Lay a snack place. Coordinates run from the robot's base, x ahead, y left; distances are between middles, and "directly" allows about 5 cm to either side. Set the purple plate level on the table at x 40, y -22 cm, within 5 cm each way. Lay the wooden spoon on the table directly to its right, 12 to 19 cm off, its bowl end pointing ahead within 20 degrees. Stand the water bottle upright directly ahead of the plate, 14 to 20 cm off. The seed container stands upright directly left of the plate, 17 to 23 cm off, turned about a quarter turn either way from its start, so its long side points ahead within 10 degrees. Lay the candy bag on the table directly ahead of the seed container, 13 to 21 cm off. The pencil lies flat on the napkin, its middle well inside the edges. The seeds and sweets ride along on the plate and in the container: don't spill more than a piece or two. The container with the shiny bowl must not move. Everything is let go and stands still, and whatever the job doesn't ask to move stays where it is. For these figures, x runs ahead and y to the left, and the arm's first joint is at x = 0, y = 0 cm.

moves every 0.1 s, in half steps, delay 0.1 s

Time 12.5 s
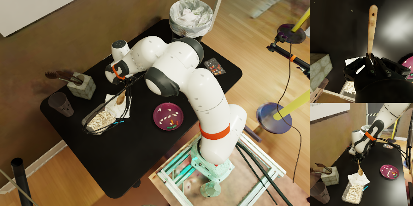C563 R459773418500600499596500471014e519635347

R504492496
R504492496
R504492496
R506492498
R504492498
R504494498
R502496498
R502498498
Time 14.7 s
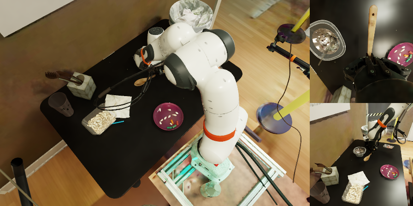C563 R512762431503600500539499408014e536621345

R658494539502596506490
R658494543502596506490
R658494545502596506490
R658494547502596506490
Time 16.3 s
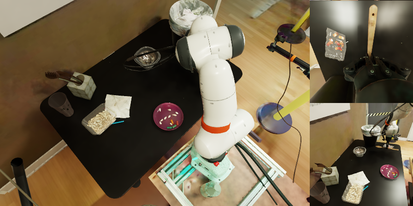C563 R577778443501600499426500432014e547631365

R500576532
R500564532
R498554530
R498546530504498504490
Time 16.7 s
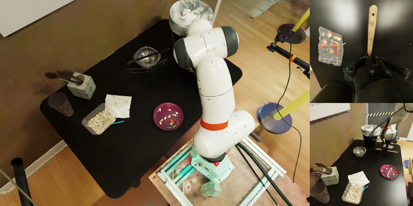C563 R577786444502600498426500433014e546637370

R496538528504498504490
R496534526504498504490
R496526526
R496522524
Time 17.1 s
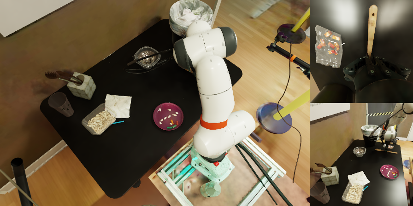C563 R577789444502600499426501433014e546639371

R496520524
R496520522
R496520522
R496520522
R496520522
R496520522
R498518520
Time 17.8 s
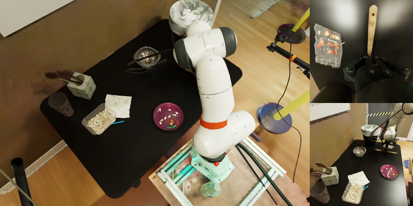C563 R577790445501600499426500432014e546640372

R500514514
R500508508
hold
R498496500
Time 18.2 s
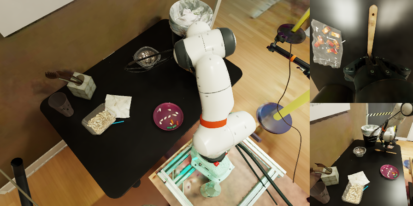C563 R577792447500600500427500432014e547642374

R498496498
R498496496
R500496496
R500496496
R500496496
R500496496
R500496496
R500496496
R500496496500500500530
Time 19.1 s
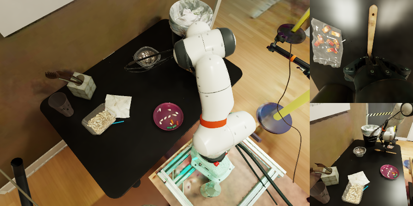C563 R577792448500600500427500432014e547642374

R500496496500500500530
R500496496500500500530
R500496496500500500520
R500496496500500500511
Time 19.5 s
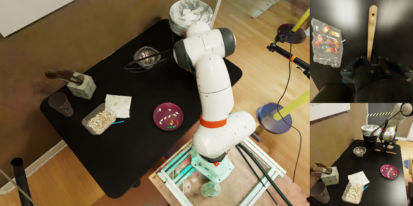C563 R577792448500600500427500432043e547642374

R500496496
R500496496
R500496496
R500496496
R500496496
R500496496
R498496496
R498496496
R498476498
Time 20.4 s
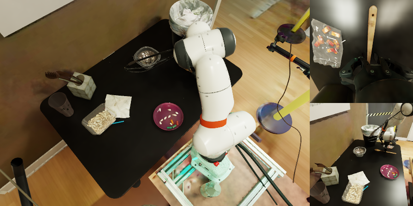C563 R577792447500600500427500432045e547642373

R498458498
R530434502494508496540
R558418502488514494540
R604418503478528490540
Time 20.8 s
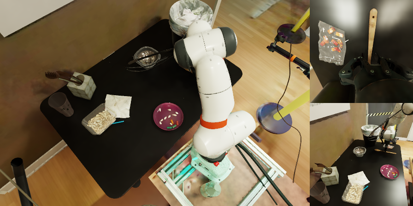C563 R580785448502600500425502433057e547639372

R636424509472538486532
R654440515470542484523
R658456523470542480513
R640492523474534482500
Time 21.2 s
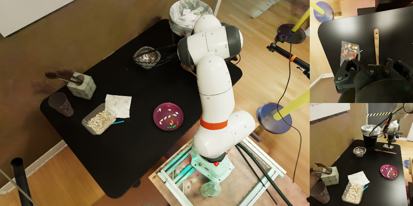C563 R600773449504599489414498448089e551638372

R620526523476526482500
R588556520480516486500
R566574518484510486500
R542570516488506490500
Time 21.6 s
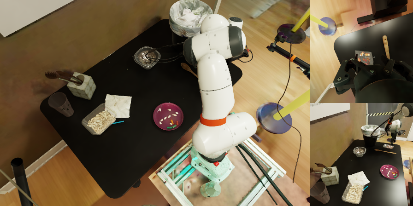C563 R616775450507598482410499457089e556644378

R524558514490504492500
R514538516492502494500
R508522516494502496500
R504514514496504496500
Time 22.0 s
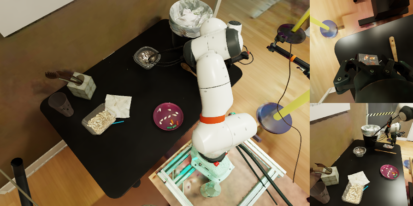C563 R619781451509598480410500457089e557650381

R502510512496504498500
R502512508496504498500
R504512508496504498500
R502512506494504498500
R502512506494504498500
R502512506494504498500
R502512506494504498500
R502512506494504498500
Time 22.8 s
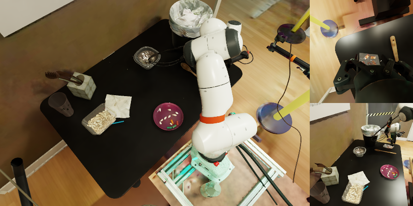C563 R619781452509598480409500457089e557651381

R504512506496504498500
R506510504
R504506500
hold
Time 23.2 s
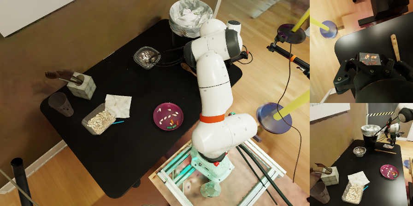C563 R619782452509597479409500459089e558652382

hold
hold
hold
hold
hold
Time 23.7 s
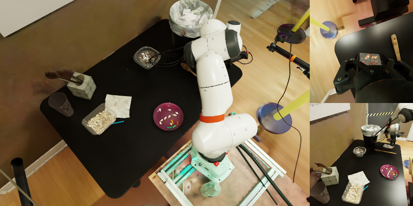C563 R619782452509597478409500459089e558653382

hold
hold
R500506500
R500516500
R500534500
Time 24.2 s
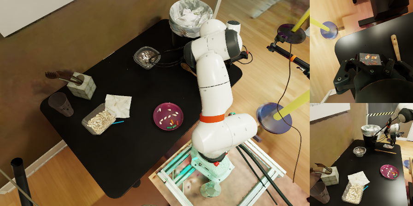C563 R619783452510597478409500459089e558653383

R502550500
R504556502
R506556506502502498500
R508546510
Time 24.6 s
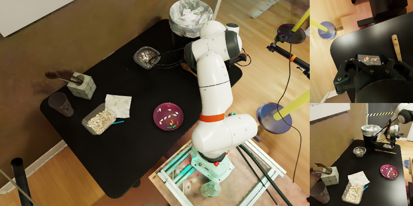C563 R618789450509597476409498459089e559656384

R508536514506502498500
R508528516506500498500
R506522516506500498500
R504516514506500498500
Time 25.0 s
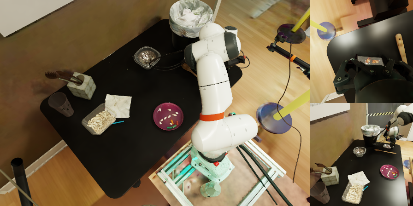C563 R618792450509596475409498459089e559659385

R504512514508502498500
R504510512508502498500
R504508512506502500500
R504508510506500500500
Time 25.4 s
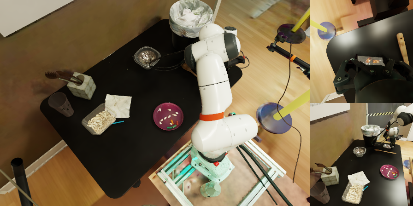C563 R618793451510596475409499460089e559659385

R504508510506500500500
R504510510506500500500
R504510510506500500500
R504510510506500500500
R504508510506500500500
R504508510506500500500
R502508508
R502508508
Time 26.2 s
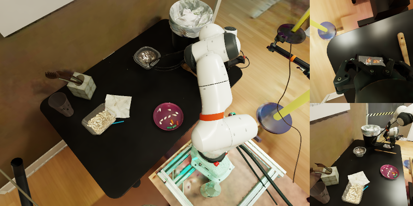C563 R619793451510596475409499460089e559660385

R502508508
R502508508
R502506508
R500506508
R500506506
R500504506
R500504506
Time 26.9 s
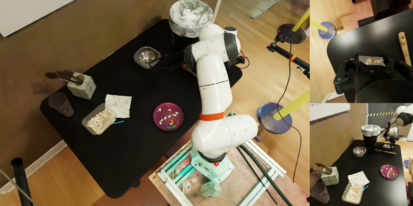C563 R619794451510597476408500460089e559660385

R500504504
R500504504
R500504504
R500504504
R500504504
R502504504
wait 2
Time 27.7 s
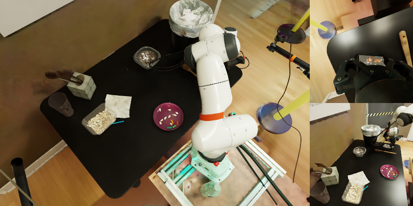C563 R619794452510597477408500460089e559660386

hold
hold
hold
R500498500500500500472
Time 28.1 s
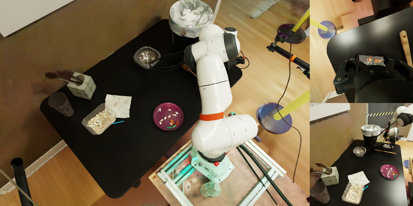C563 R619794452510597478408500460089e559660386

R500498500500500500472
R500498500500500500474
R498502496500500500484
R496502496500500500484
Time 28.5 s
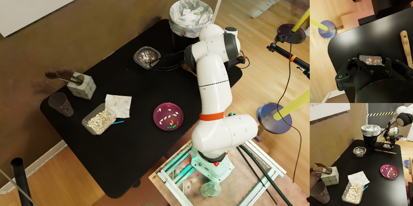C563 R619794453510597478409500460076e559660385

R496502496500500500484
R496502496
R496502496
R496502496
R496502496
R496490496
R496476496
R496446496
R496416496
R498406494
R496406488
R496428480494500502490
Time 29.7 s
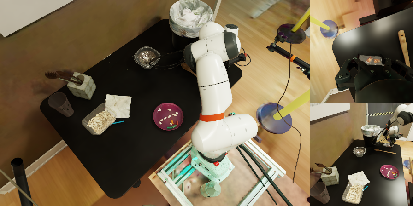C563 R619786455510598481408502460076e558657384

R496450474492500502490
R498468474492500500490
R500474474492500500490
R500476476492500500490
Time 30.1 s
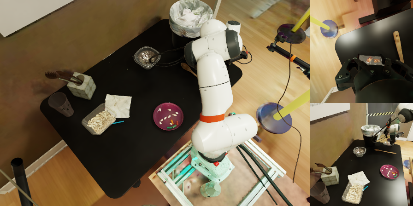C563 R619783455509598481408501460076e558653383

R500474480492498500490
R500474482492498500490
R500474482492498500490
R500474482492500498490
R500472482494500498490
R500474482494500498490
R502472482494500498490
R502472484494500498490
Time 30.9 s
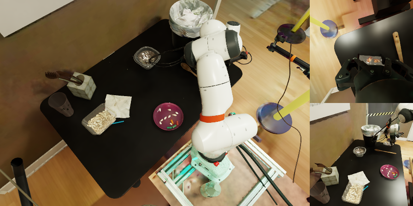C563 R618784454509598480408501460076e558653383

R504472484494500498490
R504472484494500498490
R504472484494500498490
R504472484494500498490
R504472484494500498490
R500474484
R496480488
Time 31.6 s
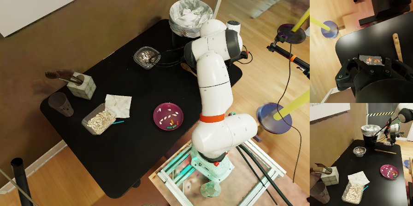C563 R619782453510597479409501459076e558653382

R496488492
R496496494
R498500496
hold
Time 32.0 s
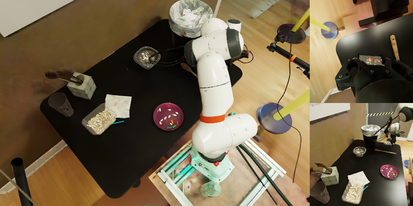C563 R619780452510597478409500459076e558651382

hold
hold
hold
R496484500
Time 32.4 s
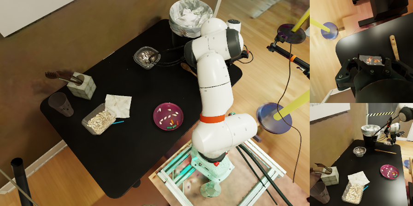C563 R619780452510597478408500460076e558651381

R494468500
R480426496
R470392492500498502490
R432390480
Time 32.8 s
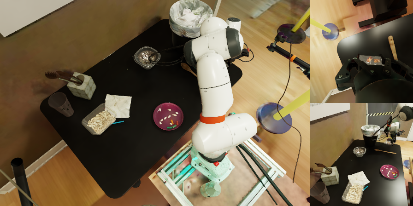C563 R618774452511597477409501459076e556647379

R400402469502494504490
R360440453502492504490
R334472443500490502490
R322492437502490502490
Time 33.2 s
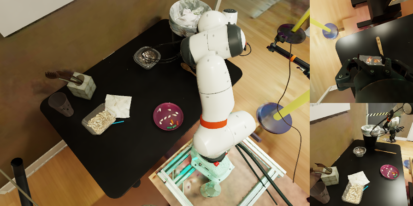C563 R601761448510597477410499457076e550636370

R324500439504490500490
R330500443506490498490
R334496447506490500490
R334494451508490500490
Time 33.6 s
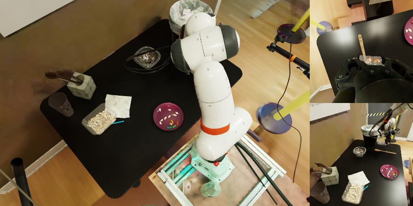C563 R573762438512596475412499452076e541629359

R334492453508490502490
R332494455508490502490
R332494457508490502490
R332494459508490502490
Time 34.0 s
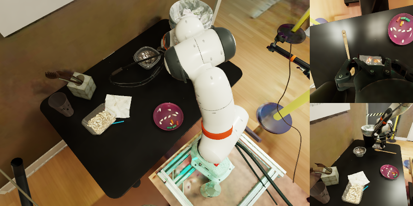C563 R546762429514596476415499447076e536624350

R332494461508490502490
R332496463508492502490
R330496465508492502490
R338500469508492502490
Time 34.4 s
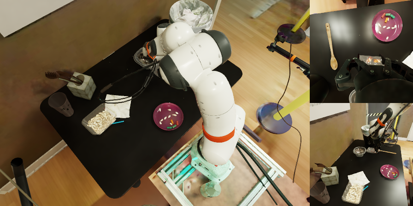C563 R520762420515596477418499442076e531623343

R344504477508492502490
R368516487506494502490
R388530495506494500490
R420552506
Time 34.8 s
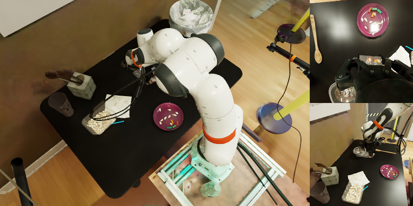C563 R498762412515597479421499438076e526624340

R440570514
R462588522
R474600528
R482606530
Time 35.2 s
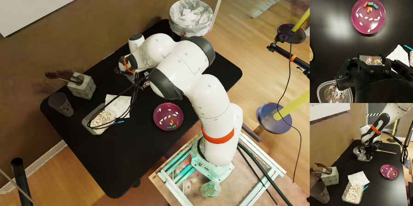C563 R493770410517596480422501437076e521628341

R486608532
R486602532
R484596532502500506490
R482582530502500506490
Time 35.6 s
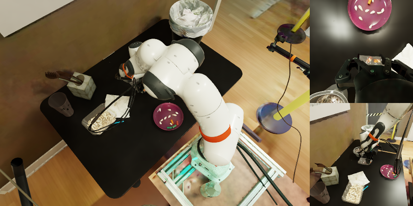C563 R493782410518596480421502438076e516635344

R482572528502500508490
R482560528502498508490
R484552526502498508490
R484544526502500506490
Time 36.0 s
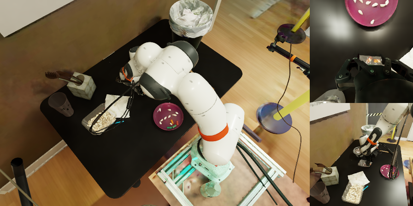C563 R493789411518596480422502438076e514640347

R484538524502500506490
R484532524502500506490
R484528524502500508490
R486526522502500508490
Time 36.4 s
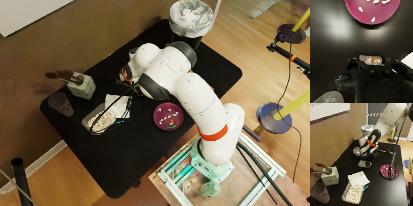C563 R493791411518596480422502438076e513641348

R486524522502500508490
R488524522502500506490
R488524522502500506490
R488524520502500506490
R488524520502500506490
R488524520502500506490
R488524520502500506490
R488524520502500506490
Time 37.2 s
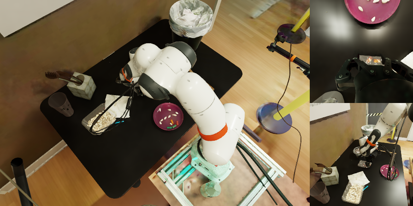C563 R492791411518596480421501438076e513642348

R490522518502500506490
R494516514
R496508508
R496502504
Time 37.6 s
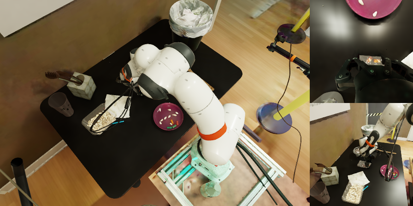C563 R492794413516597480421500438076e512644350

R494498502
hold
hold
hold
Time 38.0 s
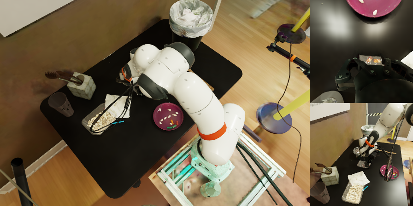C563 R491794414515597481421500438076e512644350

hold
hold
R502500500500500500514
R502500500500500500513
R502500500500500500513
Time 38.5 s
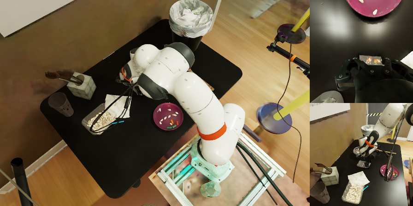C563 R491794414515597481421500438084e512644350

R502500498500500500505
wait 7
R502486498
R502474498
R508444496500500502500
R514412494500502504500
